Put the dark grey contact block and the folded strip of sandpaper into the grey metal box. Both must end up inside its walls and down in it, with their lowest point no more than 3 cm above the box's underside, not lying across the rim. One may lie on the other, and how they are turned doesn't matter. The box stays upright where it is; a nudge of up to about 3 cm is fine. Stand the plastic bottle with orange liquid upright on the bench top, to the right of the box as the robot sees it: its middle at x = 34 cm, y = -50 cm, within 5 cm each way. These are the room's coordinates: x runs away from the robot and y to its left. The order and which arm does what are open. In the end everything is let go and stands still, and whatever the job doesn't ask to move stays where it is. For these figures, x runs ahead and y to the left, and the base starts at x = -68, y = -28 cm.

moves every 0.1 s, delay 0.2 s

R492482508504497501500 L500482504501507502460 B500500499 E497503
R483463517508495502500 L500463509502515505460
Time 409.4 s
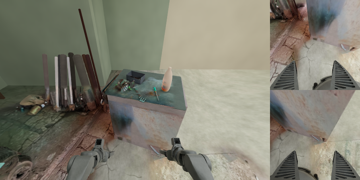C536 R562713347499587550600502500119e550607229 L445714346503586551600497500119e433607228 E500536

R478455519509493502500 L497454510503518507460
R477456518509493502500 L495454510503518507470
R478456519509493502500 L495454509503518506479
R477455519510493502500 L495453511503518507500
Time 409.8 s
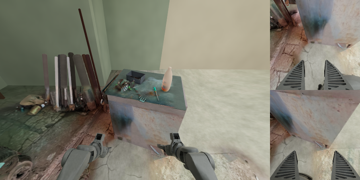C536 R557700353494582557600503506119e551607226 L446702349507585552599501484067e426605229 E500536

R477454519510493503500 L496453511504518507500
R476454519510493503500 L495452512504518507500
R476454521510492502500 L496453511503518507500
R475454521510492502500 L498453512503518507500
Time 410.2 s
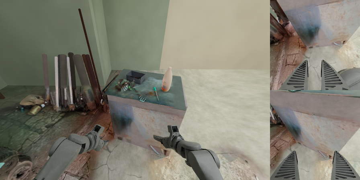C536 R548680361485572568598504517119e554607222 L446681354515583554590511457044e408597234 E500536

R477452522510493502500 L498452512503518506500
R476451522510493503500 L497452511503518506500
R476451522510493503500 L496451513504518507500
R476451522510493503500 L498451514505518507500
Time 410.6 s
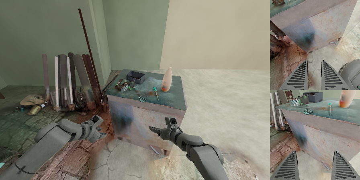C536 R539662369477562575596504527119e557607223 L446663357522583552575519437044e393585241 E500536

R475450523511492502500 L498450514505518506500
R476450523511492502500 L499451513504518506500
R476450522510493503500 L499451513504519507500
R476450522510493503500 L499450514504519507500
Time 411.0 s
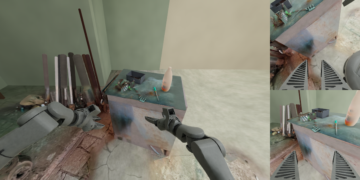C536 R532646377469552579594503535119e560608226 L445646361527582550558527424044e384571247 E500536

R475450522511492502500 L497451514504518506500
R476450522511492502500 L497451514504517506500
R484469513506496502500 L498471509503510504500
R493488505 L498488505502504502500
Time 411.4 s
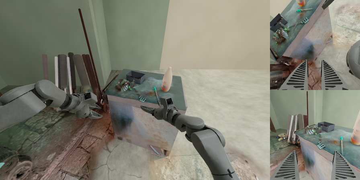C536 R522625386458538582589499546119e562609233 L446625366534582545531536412044e378554252 E500536

R496498500 L500498500
R498499500
R498499500
R498499500
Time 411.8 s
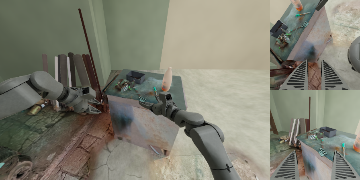C536 R520620388456535583588499547119e562609236 L445620368535582545525538411044e377550254 E500536

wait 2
B505502496
B509504492
B513506489
B517509487
B519510487
B520511487
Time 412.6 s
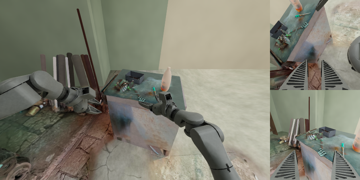C536 R522621389456535583588499547119e563610237 L447621369535582545524538411044e378550255 E500536

B520511487
B520511487
B520511487
B520511486
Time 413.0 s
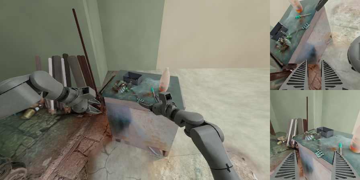C537 R522623387455535582588499548119e566612235 L448623365535582545525538411044e381553251 E500536

B520511486
B520512486
B519512486
B519512487
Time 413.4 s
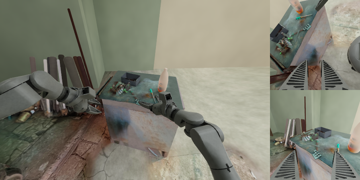C536 R520620388457535584589499546119e560609236 L446620369536582544523538411044e376550256 E500536

B519511487
B520511487
B520511487
B520511486
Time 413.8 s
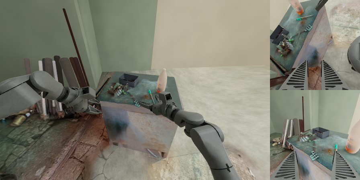C536 R521620387456535583588499547119e563609235 L447620367535582545524538411044e378550253 E500536

B520511486
B520511486
B519511487
B519512487
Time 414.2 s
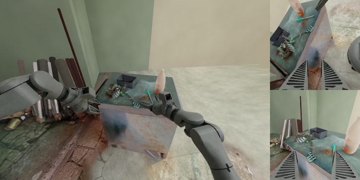C536 R523624394456535583588499548119e566613242 L449625373535582545525538411044e381554259 E500536

B519512487
B519512486
B520512486
B520511487
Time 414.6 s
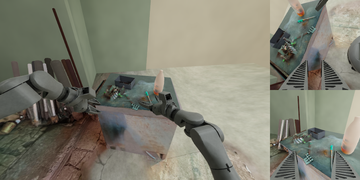C536 R522620393457535583588499547119e563609241 L447621373535582545524538411044e378550260 E500536

B520511487
B520511487
B519511486
B519511486
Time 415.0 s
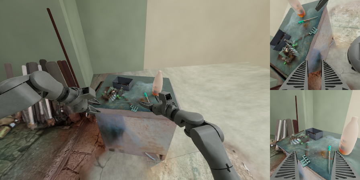C536 R521619389456535583588499547119e563608237 L447619369535582545524538411044e378548255 E500536

B519511486
B519512487
B519512487
B520512487
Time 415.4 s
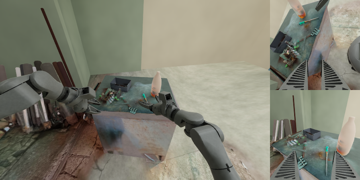C536 R522620390456535583588499548119e565609239 L448621369535582545525538411044e380550255 E500536

B520512486
B520511486
B519511486
B519511486
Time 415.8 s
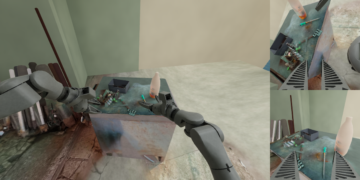C537 R517621388456535583588499547119e560610236 L443622367535582545525538411044e375551253 E500536

B519511486
B519512487
B519512487
B519512487
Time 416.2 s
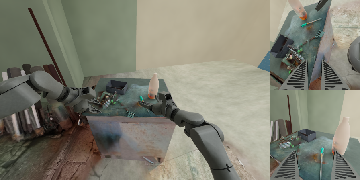C536 R520619386456535583588499547119e562608234 L446619366535582545524538411044e377549252 E500536

B519512486
B519511486
B519511487
B519511487
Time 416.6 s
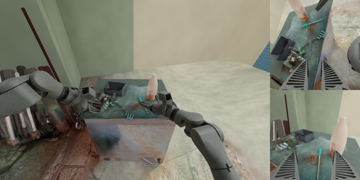C537 R521621389455535582587499549119e566610238 L447621367534582546526538411044e381551252 E500536

B519511487
B520512487
B520512486
B520512486
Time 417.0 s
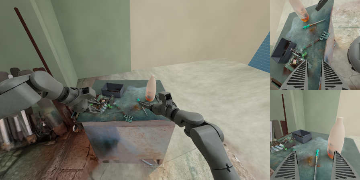C536 R524620390455535583588499548119e567609239 L450621369535582545525538411044e382550255 E500536

B519512486
B519511487
B519511487
B519511487
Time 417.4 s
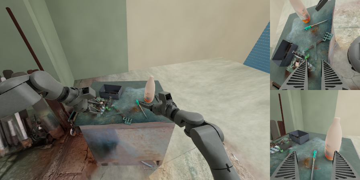C536 R522620389455535583588499548119e565609237 L448620368535582545525538411044e380549254 E500536

B519511487
B519512486
B519512486
B519512486
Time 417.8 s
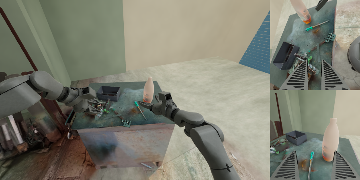C536 R520619390455535583588499548119e563608238 L446620369535582545525538411044e378549255 E500536

B519512487
B519512487
B519511487
B519511486
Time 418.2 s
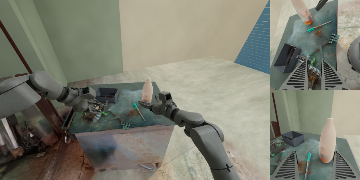C536 R521620389455535582587499548119e565609238 L447620368534582545526538411044e380549253 E500536

B519511486
B519511486
B519512487
B519512487
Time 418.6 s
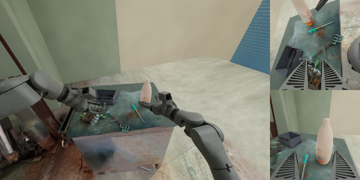C536 R521622390455535582588499548119e565611238 L447623369534582545525538411044e380552254 E500536

B519512487
B518512486
B518512486
B518511486
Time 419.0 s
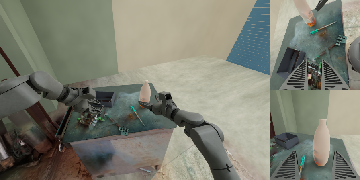C536 R522623387455535583588499548119e565612235 L448624366535582545525538411044e380553252 E500536

B519511487
B514509490
B510507494
B506505497
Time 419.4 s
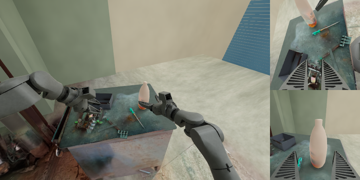C536 R523624390456535583588499548119e566613239 L449624369535582545525538411044e381553255 E500536

hold
hold
hold
hold
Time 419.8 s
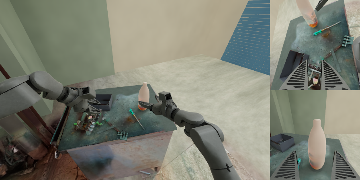C536 R524624389455535582588499548119e568613238 L450624368534582545525538411044e383553253 E500536

hold
R498503505
R496505511
R494505514
R495504515
R496504515
R497505515
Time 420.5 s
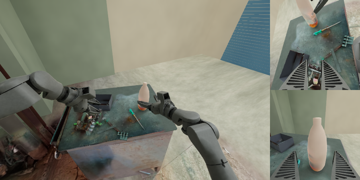C536 R522626392455535582587500548119e567613241 L450624367534582545525538411044e383553253 E500536

R497504514
R497504514501500499500
R497504514
R497505515
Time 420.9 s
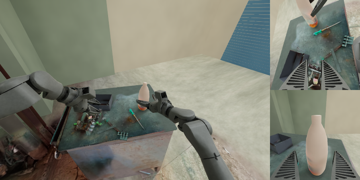C536 R521628397455535582587500548119e566612245 L450624367534582545525538411044e383553253 E500536

R496505515
R496505515
R496504515
R497504514
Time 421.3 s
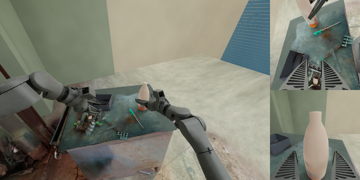C536 R519630403455535582587499549119e565612249 L450624367534582545525538411044e383553253 E500536

R498502509501500499493
R500500504501500499493
R501500501501500499486
R501500501500500499486
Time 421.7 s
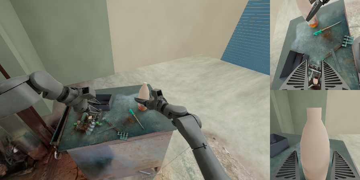C536 R517632406455534582587499549114e564612253 L450624367534582545525538411044e383553253 E500536

R501501500500500499486
R501501500500500499486
R501500500500500500486
R500500500500500500486
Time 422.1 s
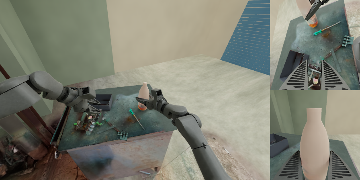C536 R518632407455535582587499549091e564611253 L450624367534582545525538411044e383553253 E500536

R500500500500500500486
R500500500500500500486
R500500500500500500493
R500500500500500500493
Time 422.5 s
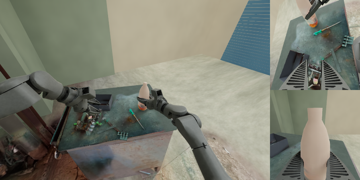C536 R518632407455535582587498549079e564611253 L450624367534582545525538411044e383553253 E500536

R500476500500500500493
R500453500
R500437502
R501436502
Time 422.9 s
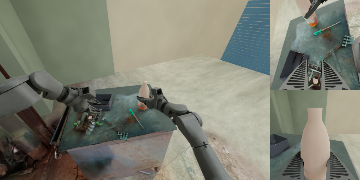C536 R517630406455535582587498549079e564611253 L450624367534582545525538411044e383553253 E500536

R500459502
R500483502
hold
hold
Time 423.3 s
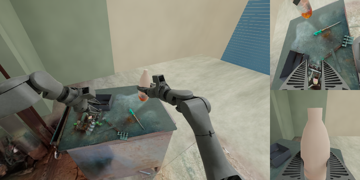C536 R517608407455535582587497549079e563610261 L450624367534582545525538411044e383553253 E500536

hold
R497502505e498499503
R486509519e490496510
R471517533500501501490e481492519
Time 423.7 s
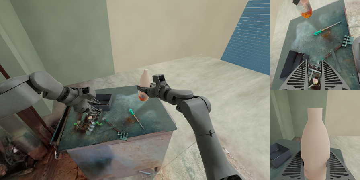C536 R517608407455535582587498549079e562609262 L450624367534582545525538411044e383553253 E500536

R459521540e475488524
R453520538e473486526
R457515531e476485523
R470507520501499499490e484489516
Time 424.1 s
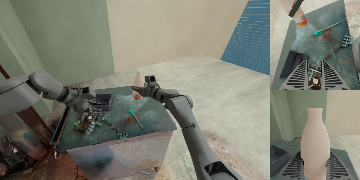C536 R505616419455535582588500548078e556606268 L450624367534582545525538411044e383553253 E500536

R486501509e492495508
R495499503
R497500500
hold
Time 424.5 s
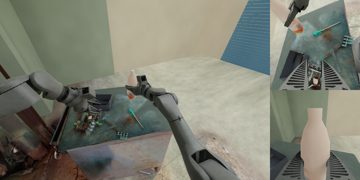C536 R496619425455535582588499548078e550603274 L450624367534582545525538411045e383553253 E500536

hold
hold
hold
hold
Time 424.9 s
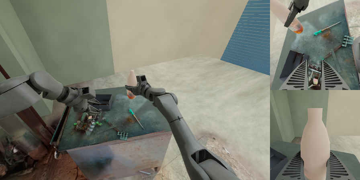C536 R496619425455535582587499548078e550603274 L450624367534582545525538411045e383553253 E500536

hold
R500506500
R499512500
R499517500
R500518499
R501518499
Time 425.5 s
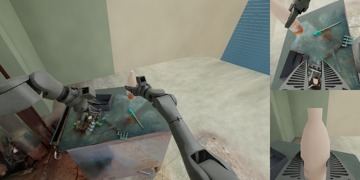C536 R495620426455534582587499549078e550603274 L450624367534582545525538411045e383553253 E500536

R501518499
R501519499
R500518500
R501513500500500500540
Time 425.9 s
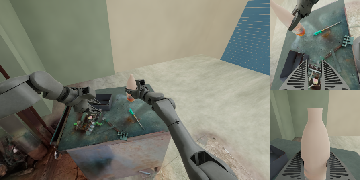C536 R494627426454534582587499549078e550603273 L450624367534582545525538411045e383553253 E500536

R502506499500500500540
R502503499500500500529
R501503499500500500507
R501503499
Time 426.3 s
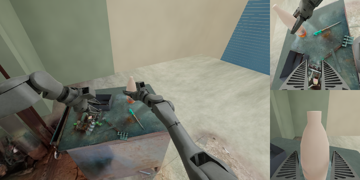C536 R494630426454534582587498549115e550603272 L450624367534582545525538411045e383553253 E500536

R501504498
R501503499
hold
R508483485
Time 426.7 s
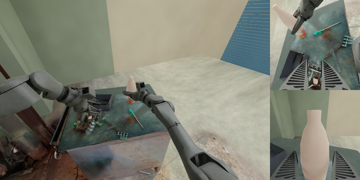C536 R495631426454534582587498549118e550604272 L450624367534582545525538411045e383553253 E500536

R515465470
R521458463
R523460463
R522460462
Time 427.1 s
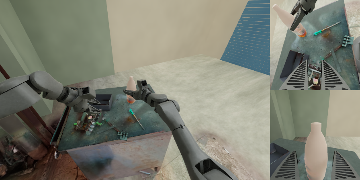C536 R498621418454533582587498550118e553606267 L450624367534582545525538411045e383553253 E500536

R521459462
R514475477
R506492492
R502501499
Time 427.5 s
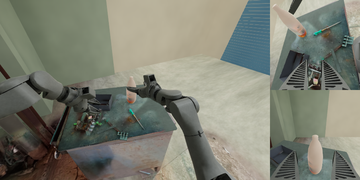C536 R505606404454534582587498549118e557609261 L450624367534582545525538411045e383553253 E500536

hold
hold
hold
hold
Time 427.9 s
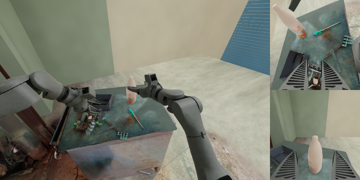C536 R506605403454534582587498549118e557609260 L450624367534582545525538411045e383553253 E500536

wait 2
L506518497494496494500e503511504
L525557487482490480500e510535511
L549582477473486470500e519553516
L550565479477489475500e520545515
L528527493490495488500e511523509
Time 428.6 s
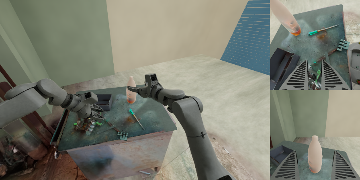C536 R506605403454534582587498549118e557609260 L457640363546582534537517409045e385560255 E500536

L507504502498498497500
hold
hold
hold
